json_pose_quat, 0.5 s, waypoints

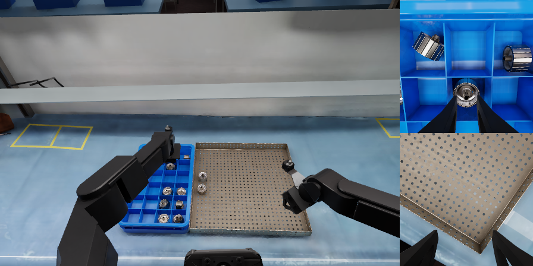R 414 -254 140, 29 16 -94, 50 -86 1, 60. L 656 162 61, 26 -1 -97, -4 -100 0, 21. Camera -20 20 843, 73 2 -68, 0 -100 -3
{"right": {"position": [0.414, -0.254, 0.140], "rotation": [0.042, -0.951, -0.258, -0.165], "gripper": 0.060}, "left": {"position": [0.656, 0.162, 0.061], "rotation": [0.003, 0.991, -0.021, 0.132], "gripper": 0.021}}

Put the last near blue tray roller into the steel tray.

{"right": {"rotation": [0.041, -0.951, -0.258, -0.165]}, "left": {"position": [0.652, 0.159, 0.043], "rotation": [0.006, 0.991, -0.022, 0.130], "gripper": 0.022}}
